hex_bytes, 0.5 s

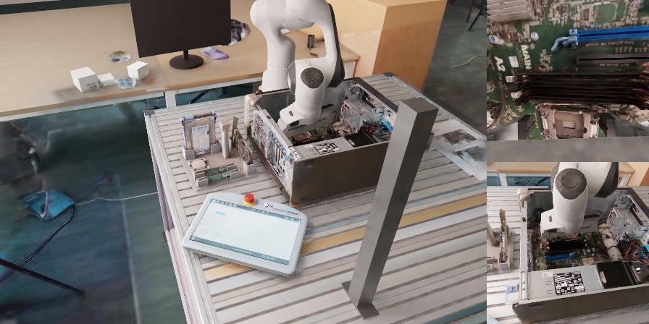R 215 763 1168, 4 94 33, -94 15 -30, 78. Camera 812, 0 60 80, 100 0 0

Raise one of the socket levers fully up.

80F7FD823804803800000
